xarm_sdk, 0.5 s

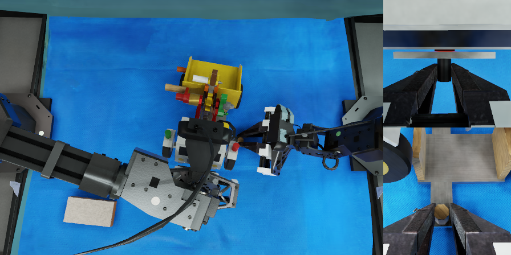R -19 -107 28, 14 79 -59, 98 -17 0, 13. L -118 8 104, 20 -2 -98, -16 -99 -1, 13. Camera -136 20 657, 23 -1 -97, 1 -100 1
right.set_servo_cartesian([-19.0, -107.2, 27.7, 180.0, -53.5, 80.0])
right.set_gripper_position(178)
left.set_servo_cartesian([-117.8, 8.0, 103.8, -179.4, -11.9, -9.5])
left.set_gripper_position(169)

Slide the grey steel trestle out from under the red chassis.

right.set_servo_cartesian([-31.0, -165.4, 28.1, 180.4, -51.4, 79.7])
right.set_gripper_position(0)
left.set_gripper_position(0)
